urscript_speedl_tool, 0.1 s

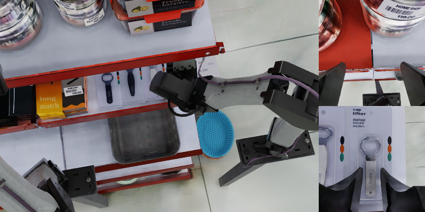R 65 1090 419, -7 63 78, 99 -5 13, 28. L -352 697 282, -14 53 84, 99 2 15, 87. Camera 1430, 0 96 29, 100 0 0

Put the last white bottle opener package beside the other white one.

speedl(in_tool([0.000, 0.000, 0.000, 0.00, 0.00, 0.00]), a=5) # right
rq_move(174) # right
speedl(in_tool([0.000, 0.000, 0.000, 0.00, 0.00, 0.00]), a=5) # left
rq_move(0) # left
